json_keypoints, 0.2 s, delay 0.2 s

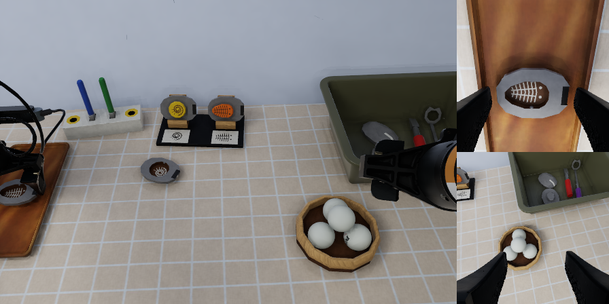R 270 -167 219, 64 -10 -76, -17 -99 -1, 65. L 420 400 29, 11 0 -99, 3 -100 0, 83. Camera 10 27 525, 70 1 -71, -1 -100 -2
{"right": {"points": [193.5, -154.1, 311.0, 277.1, -124.6, 219.6, 262.6, -208.8, 219.1]}, "left": {"points": [406.9, 399.8, 148.3, 422.1, 348.4, 29.2, 418.7, 451.5, 28.9]}}

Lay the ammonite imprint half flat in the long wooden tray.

{"right": {"points": [193.4, -154.2, 311.2, 277.1, -124.2, 219.8, 262.5, -209.1, 219.2]}, "left": {"points": [405.7, 399.9, 178.9, 418.4, 347.6, 59.6, 415.2, 451.9, 59.3]}}
